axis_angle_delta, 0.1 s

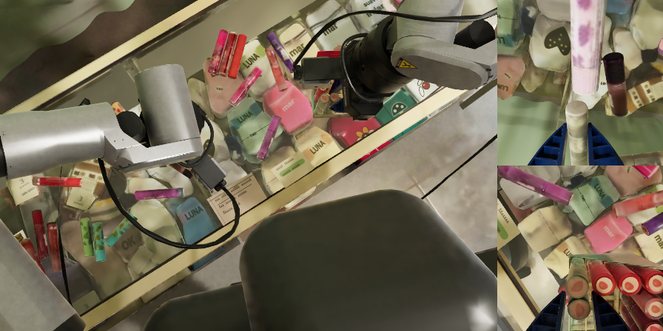R 348 -171 78, 6 25 -97, 98 -19 1, 22. L 359 120 15, 15 9 -98, -54 84 -1, 17. Camera 106 40 950, 18 -4 -98, -23 -97 0

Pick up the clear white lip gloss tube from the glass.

right position: 0.0 0.0 0.5; rotation: 0.65 0.40 -0.64 0.1; gripper: 4.5
left position: 0.0 0.0 0.0; rotation: -0.24 0.79 -0.57 0.1; gripper: 0.0
